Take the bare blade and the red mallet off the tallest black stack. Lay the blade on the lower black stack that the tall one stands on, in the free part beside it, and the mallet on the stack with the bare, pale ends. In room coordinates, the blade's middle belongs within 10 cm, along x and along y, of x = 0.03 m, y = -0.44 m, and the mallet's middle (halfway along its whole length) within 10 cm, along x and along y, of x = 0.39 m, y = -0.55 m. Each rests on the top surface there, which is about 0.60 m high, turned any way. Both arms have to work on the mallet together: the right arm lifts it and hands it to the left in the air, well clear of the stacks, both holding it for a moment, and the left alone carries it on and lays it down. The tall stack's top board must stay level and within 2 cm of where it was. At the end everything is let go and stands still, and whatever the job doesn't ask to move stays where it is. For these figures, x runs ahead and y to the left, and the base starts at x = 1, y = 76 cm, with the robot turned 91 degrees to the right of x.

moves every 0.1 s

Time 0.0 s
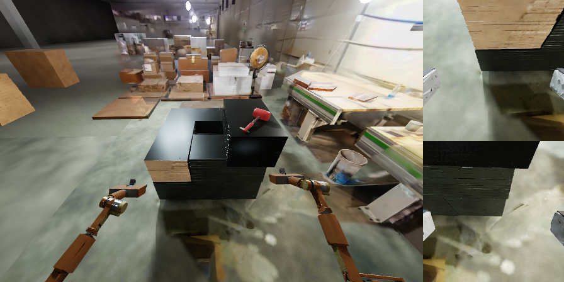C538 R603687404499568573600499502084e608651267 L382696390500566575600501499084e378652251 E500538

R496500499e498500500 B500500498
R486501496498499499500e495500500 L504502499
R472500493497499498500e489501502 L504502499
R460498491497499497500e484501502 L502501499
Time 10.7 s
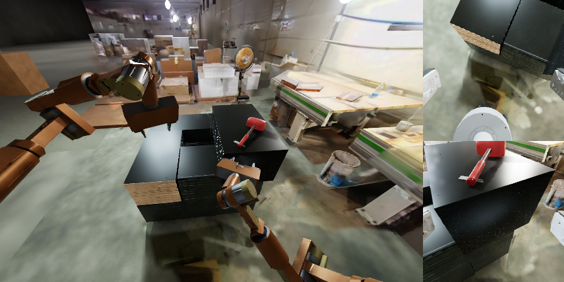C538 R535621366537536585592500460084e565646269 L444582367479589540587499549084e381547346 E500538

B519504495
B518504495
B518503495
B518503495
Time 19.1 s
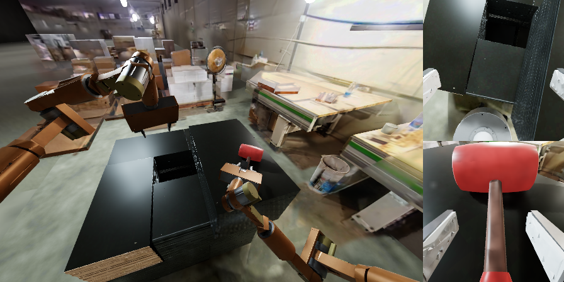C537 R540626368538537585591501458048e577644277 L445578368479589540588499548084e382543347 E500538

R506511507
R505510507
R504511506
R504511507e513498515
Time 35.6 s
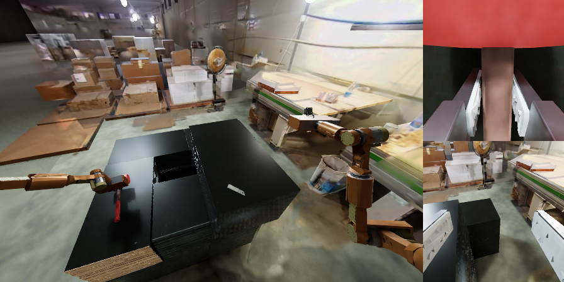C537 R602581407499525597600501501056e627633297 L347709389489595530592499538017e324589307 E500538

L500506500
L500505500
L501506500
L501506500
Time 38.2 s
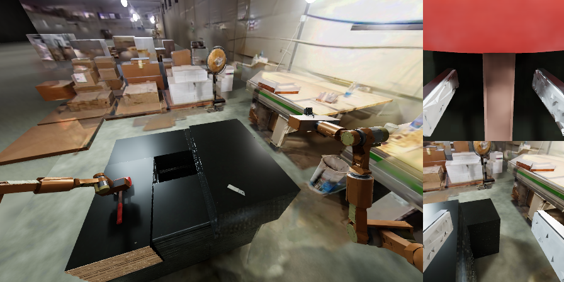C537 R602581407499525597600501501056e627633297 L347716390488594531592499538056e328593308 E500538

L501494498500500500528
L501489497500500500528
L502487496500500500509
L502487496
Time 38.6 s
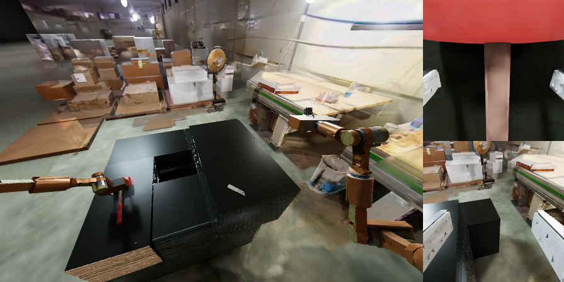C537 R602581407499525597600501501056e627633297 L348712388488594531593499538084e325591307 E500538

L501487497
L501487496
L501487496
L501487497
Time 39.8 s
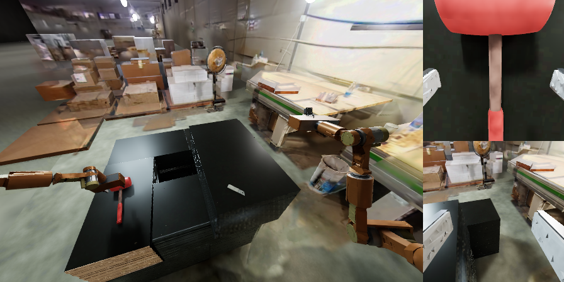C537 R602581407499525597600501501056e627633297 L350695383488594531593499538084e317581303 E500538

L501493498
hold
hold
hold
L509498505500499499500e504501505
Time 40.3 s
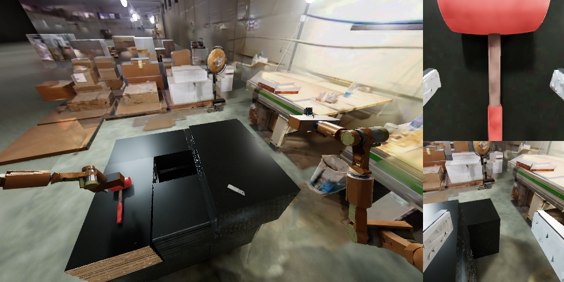C537 R602581407499525597600501501056e627633297 L350694382488594531593499538084e316580302 E500538

L533491516500495496500e514505516
L565481529500491492500e528509530
L597468537499488489500e543508544
L625452537498487487500e559504554
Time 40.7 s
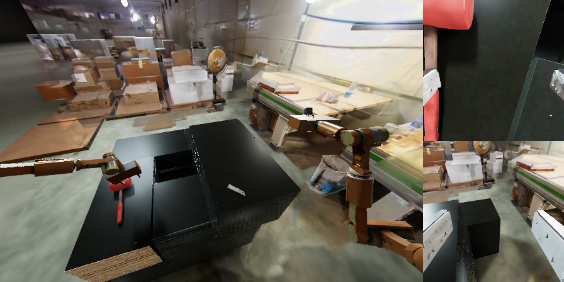C537 R602581407499525597600501501056e627633297 L381683394495596528584489553084e331582317 E500538

L643434530496487487500e572495559
L657418515494489487500e586483560
L593447505497495493500e552486534
L593439492496497495500e558478530
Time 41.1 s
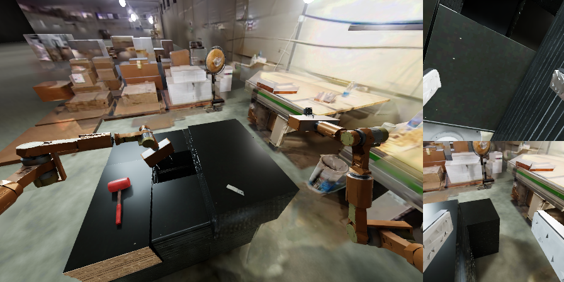C537 R604582409499525597600501501056e629634299 L434656401506598521573481566084e362578339 E500538

L624410470491494496500e587462537
L585436478496499497500e558472522
L576436468497500499500e559467515
L591414441493498503500e583451513
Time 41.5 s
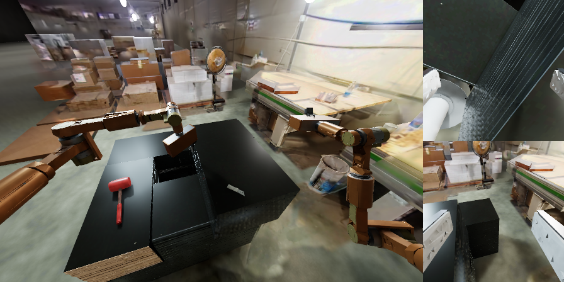C537 R604582409499525597600501501056e629634299 L474625386507599511568487572084e390564348 E500538

L593406426495502506500e592442504
L569420426498503508500e580445494
L546437435500502508500e563454488
L530455449501502507500e547466487
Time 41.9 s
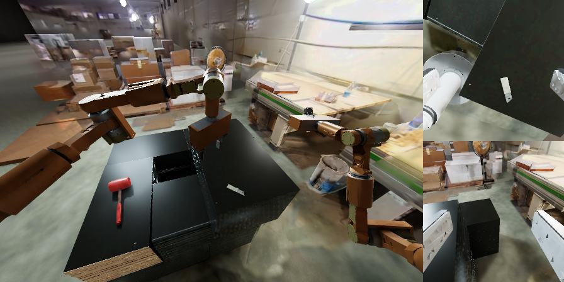C537 R604581409499525597600501501056e629634299 L501594357496600508571497570084e421544347 E500538

L517475470501502505500e528480491
L506491489e511492496
L501498498
hold
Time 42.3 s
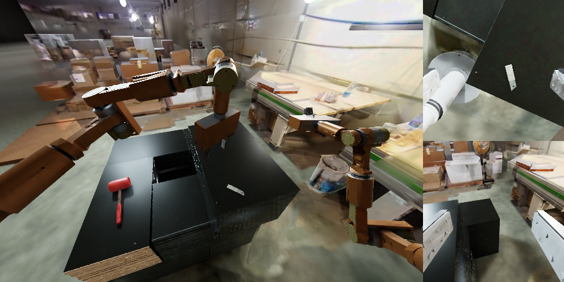C537 R604581409499525597600501501056e629634299 L504590351493599508572499569084e429541344 E500538

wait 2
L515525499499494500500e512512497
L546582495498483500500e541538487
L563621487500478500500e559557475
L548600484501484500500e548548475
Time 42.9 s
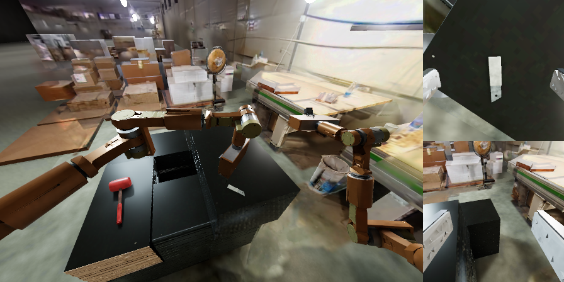C537 R604581409499525597600501501056e629634299 L522624349492600506553499585084e442553339 E500538

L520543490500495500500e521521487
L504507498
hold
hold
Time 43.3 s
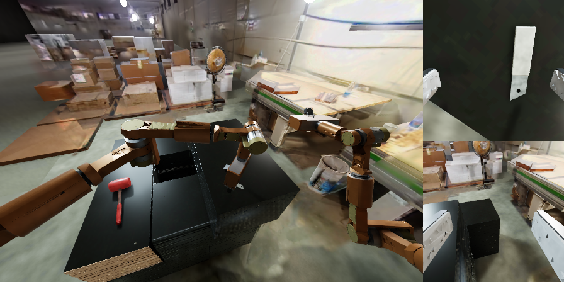C537 R604581409499525597600501501056e629634299 L525631347492600505550500586084e447558336 E500538

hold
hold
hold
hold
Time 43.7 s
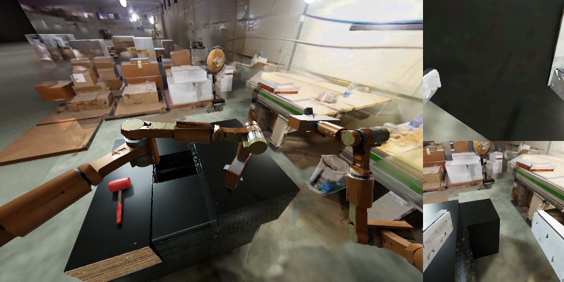C537 R604581409499525597600501501056e629634299 L525631347492600505550500586084e447558336 E500538

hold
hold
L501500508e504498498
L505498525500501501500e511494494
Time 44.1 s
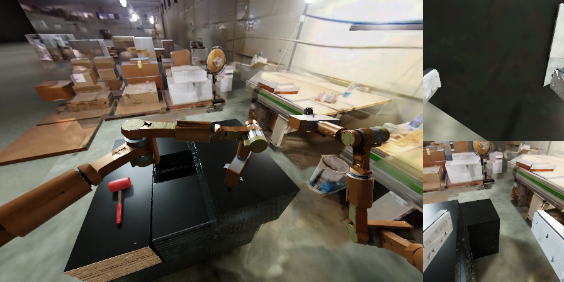C537 R604581409499525597600501501056e629634299 L525630350491600505551500586084e448558335 E500538

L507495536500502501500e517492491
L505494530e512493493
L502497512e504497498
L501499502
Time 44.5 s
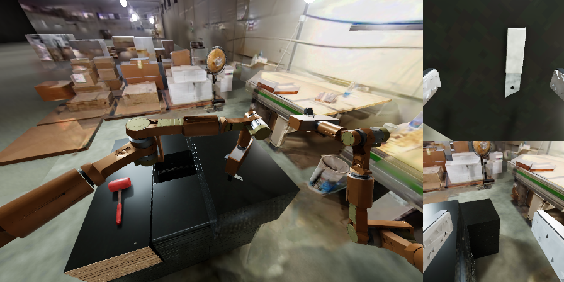C537 R604581409499525597600501501056e629634299 L527629360491599505552500586084e453555333 E500538

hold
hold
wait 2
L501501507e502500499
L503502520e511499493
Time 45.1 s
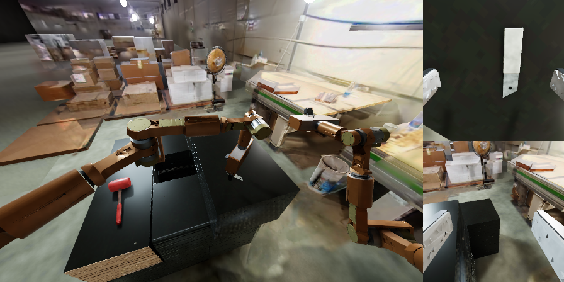C537 R604581409499525597600501501056e629634299 L527629363491599505552500585084e454555332 E500538

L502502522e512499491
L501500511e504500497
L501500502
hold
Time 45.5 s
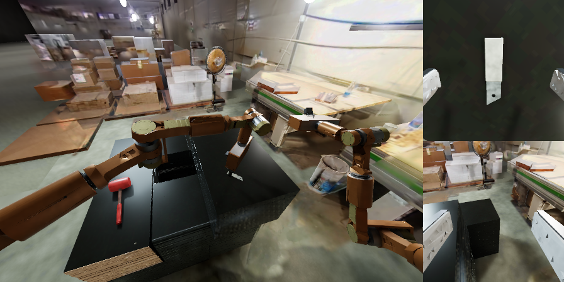C537 R604581409499525597600501501056e629634299 L528630367491599505552500586084e457555329 E500538

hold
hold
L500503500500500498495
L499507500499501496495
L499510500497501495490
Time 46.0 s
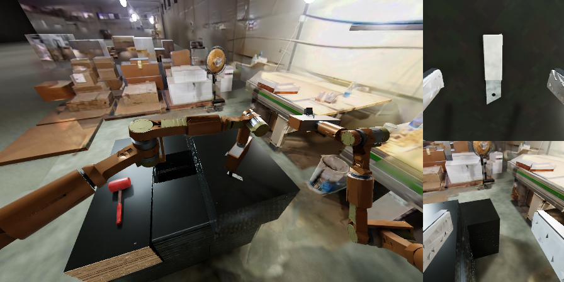C537 R604581409499525597600501501056e629634299 L528631367495600505553499585076e454556331 E500538

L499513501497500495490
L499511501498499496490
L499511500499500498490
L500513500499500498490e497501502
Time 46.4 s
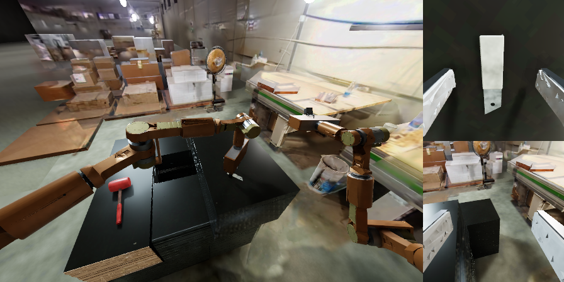C537 R604581409499525597600501501056e629634299 L528636367500600501553499585058e450559334 E500538

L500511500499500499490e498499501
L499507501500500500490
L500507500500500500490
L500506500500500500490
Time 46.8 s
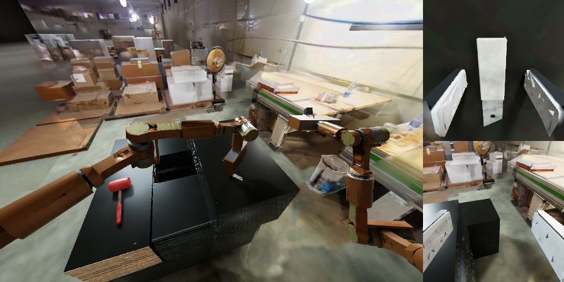C537 R604581409499525597600501501056e629634299 L528639367501600501553499585041e450560334 E500538

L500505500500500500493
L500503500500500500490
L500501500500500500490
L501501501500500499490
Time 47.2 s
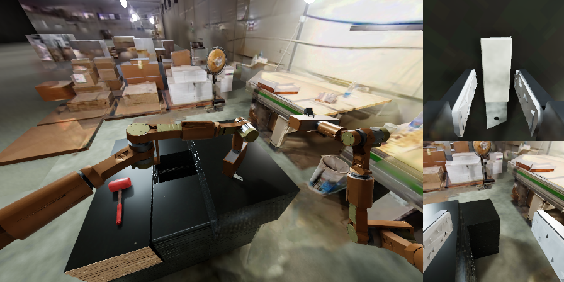C537 R604581409499525597600501501056e629634299 L527640366501600500553500585025e450560334 E500538

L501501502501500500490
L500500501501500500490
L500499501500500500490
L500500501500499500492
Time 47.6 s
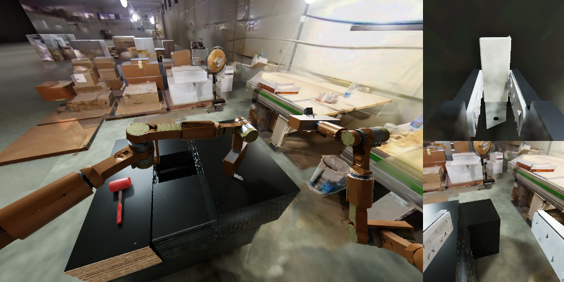C537 R604581409499525597600501501056e629634299 L528640367501600501553499585017e450560334 E500538

L500500500500500500495
L500500500500500500495
L500496500500500500505
L500491500
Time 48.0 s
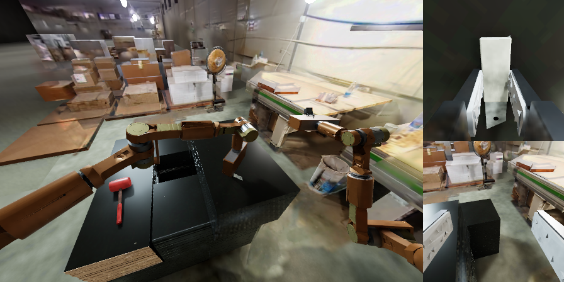C537 R604581409499525597600501501056e629634299 L527639367500600501553499585017e450559334 E500538

L500488500e498486503
L500487500e498485503
L500485501
L500490501
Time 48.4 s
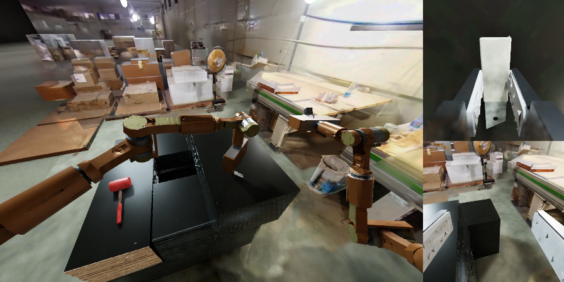C537 R604581409499525597600501501056e629634299 L527634367500600501553499585017e449555335 E500538

L500491500
L500488500
L500486500
L500491500
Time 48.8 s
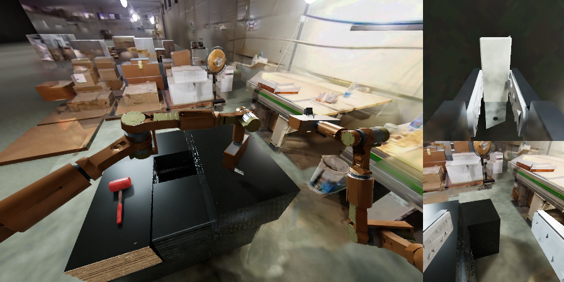C537 R604581409499525597600501501056e629634299 L527629367500600501553499585017e449552335 E500538

L500497501
hold
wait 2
L497500501e495500503
L488501503500503500500e486500508
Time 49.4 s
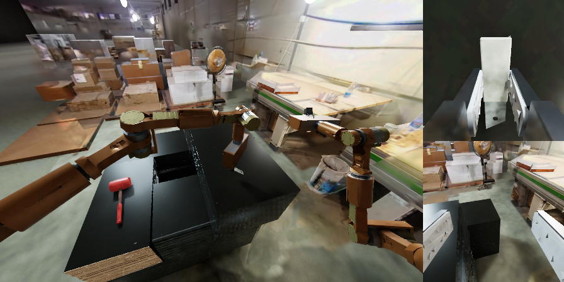C537 R604581409499525597600501501056e629634299 L526628367500600501554499584017e447551336 E500538

L475501507499506500500e473499515
L463501510499509500500e461499519
L452502510499511500500e450500522
L443501509498512500500e441500521
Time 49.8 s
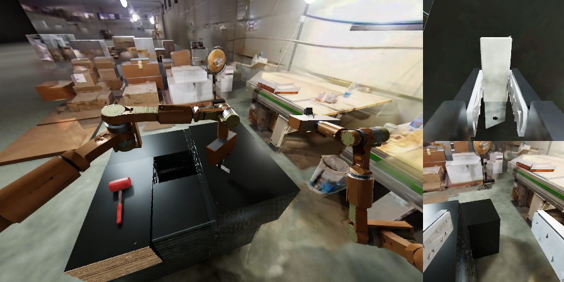C537 R604581409499525597600501501056e629634299 L509628370500600499566500575017e429551344 E500538

L436500507499514500500e434500519
L430499503500515500500e428500515
L428499499500514500500e425501509
L429499493500514500500e426501503
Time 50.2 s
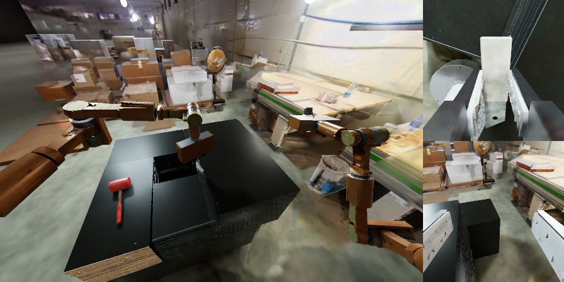C537 R604581409499525597600501501056e629634299 L480628370500600499582500558017e399551350 E500538

L431498489500514499500e427500498
L436498486501513499500e432500493
L444498485501511500500e442500490
L454498486501509500500e453500489
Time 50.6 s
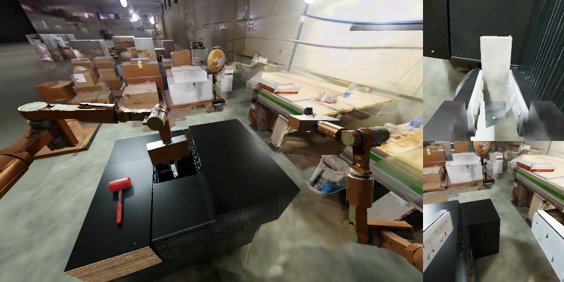C537 R604581409499525597600501501056e629634299 L455627364501600500591499541017e373550347 E500538

L468499488501507500500e466500491
L480499493500504500500e480500494
L492500497e492500498
hold
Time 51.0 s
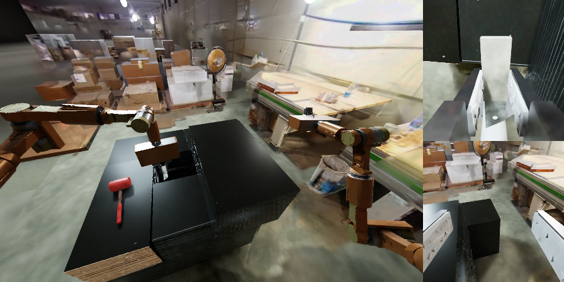C537 R604581409499525597600501501056e629634299 L447627362501600501593499536017e365551345 E500538

hold
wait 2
L502508504e502505501
L508531514499499498500e507518502
L512560524497497497500e513535502
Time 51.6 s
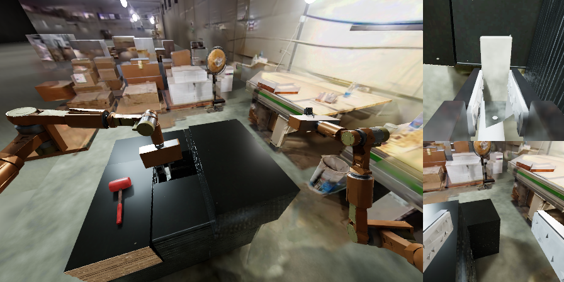C537 R604581409499525597600501501056e629634299 L450636366503600500593497537017e367556345 E500538

L508587529497497498500e518550500
L502607527498498499500e521560496
L492616523e521564490
L484615513501501501500e520563485
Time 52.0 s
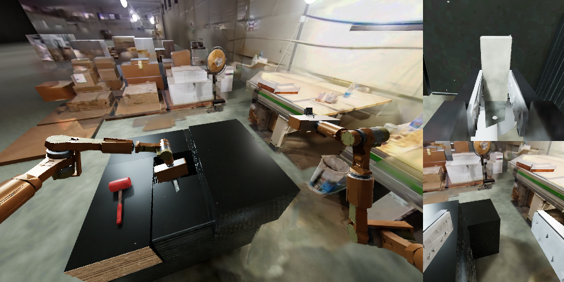C537 R604581409499525597600501501056e629634299 L449680379504600499592496539017e375580343 E500538

L479603505502502503500e517556483
L479580500502502503500e515544484
L487549495501502502500e509527489
L495519497e504511496
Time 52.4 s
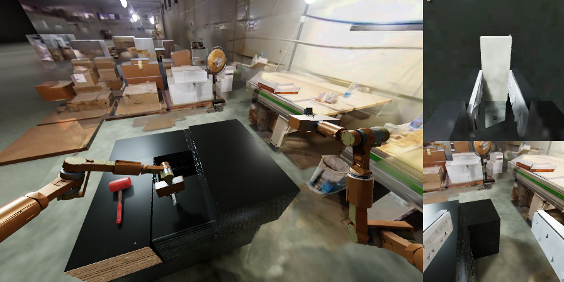C537 R604581409499525597600501501056e629634299 L442710378500600500593499536017e380596337 E500538

L500504499
hold
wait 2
L499504500
L499507500
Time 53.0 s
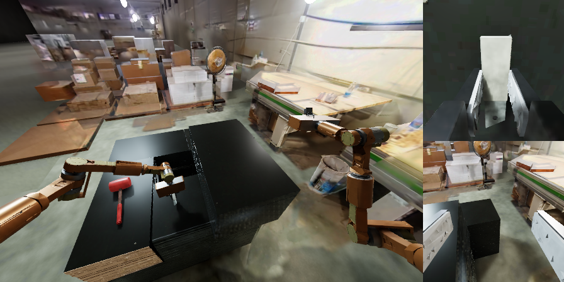C537 R604581409499525597600501501056e629634299 L442710379501600501593499536017e381597337 E500538

L499508500
L500505500
L500505499
L500506499
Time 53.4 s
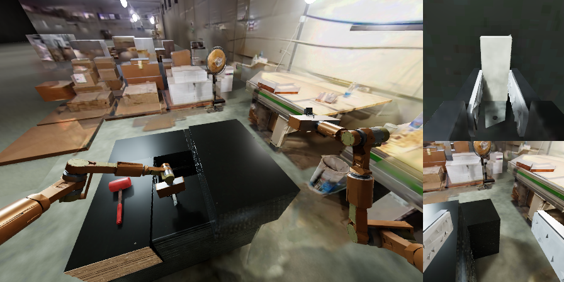C537 R604581409499525597600501501056e629634299 L442713379501600501593499536017e382598336 E500538

L500506499
L500505500
L500505500
L500505499
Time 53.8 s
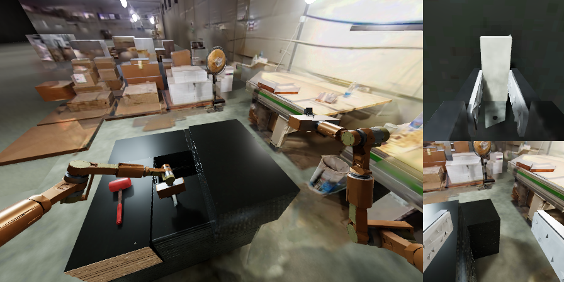C537 R604581409499525597600501501056e629634299 L442715379501600501593499536017e383599336 E500538

L500505499
L500505500
L500505500
L500505499
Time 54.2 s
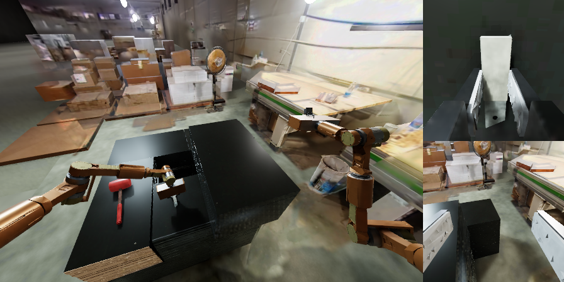C537 R604581409499525597600501501056e629634299 L442717379501600501593499536017e384600335 E500538

L500504499
L500504500
L500505500
L500504499
